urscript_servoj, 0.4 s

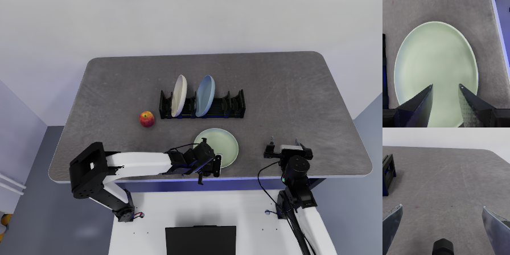R joints 8 1 1 -10 16 1, 238 -316 119, 97 -15 -21, -14 -99 2, 85. L joints -68 85 45 -11 -16 45, 184 -29 82, 46 -47 -75, -81 13 -58, 27. Camera -193 31 904, 54 2 -84, -1 -100 -3
servoj([0.1367, 0.0228, 0.0170, -0.1774, 0.2724, 0.0251]) # right
rq_move(0) # right
servoj([-1.1831, 1.4829, 0.7888, -0.1914, -0.2788, 0.7803]) # left
rq_move(175) # left

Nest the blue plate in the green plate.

servoj([-1.0721, 1.4266, 0.8702, -0.2810, -0.1768, 0.5574]) # left
rq_move(170) # left
